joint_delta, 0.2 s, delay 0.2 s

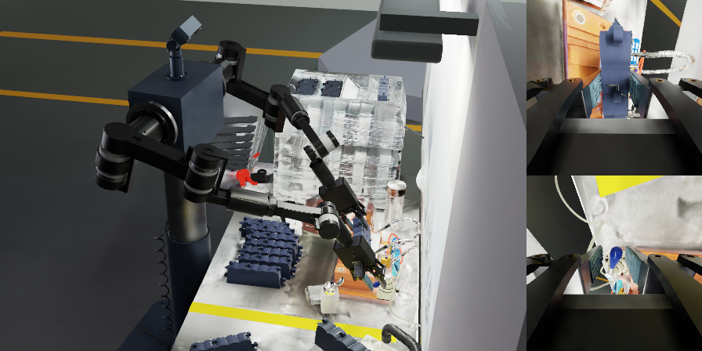R joints -18 94 -19 89 43 110, 754 -101 111, 44 28 -85, -89 6 -44, 34. L joints 10 105 -36 130 -80 18, 644 112 165, 45 26 -85, 84 21 51, 34. Torso joints 332. Base. Head 8 45. Camera 990 -1755 1425, -30 82 -49, 94 35 0

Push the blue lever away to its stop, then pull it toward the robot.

R489507510481458502499 L500500500500500500495 B500500500 E500500
